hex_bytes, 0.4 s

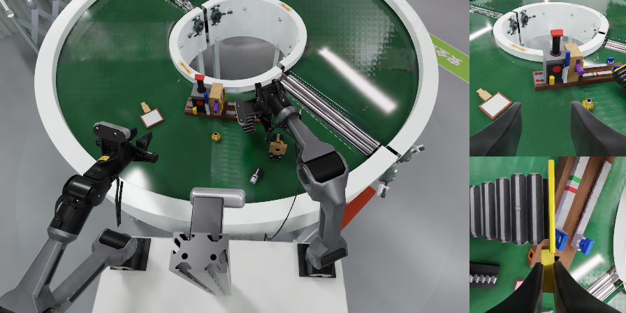R 90 791 596, -5 91 41, -22 -41 89, 10. L -247 640 408, 29 38 88, 95 -1 -31, 40. Camera 921, 1 88 47, 100 -1 0

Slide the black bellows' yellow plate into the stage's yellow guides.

79795C76C70063952DFFF80080080080080080095E
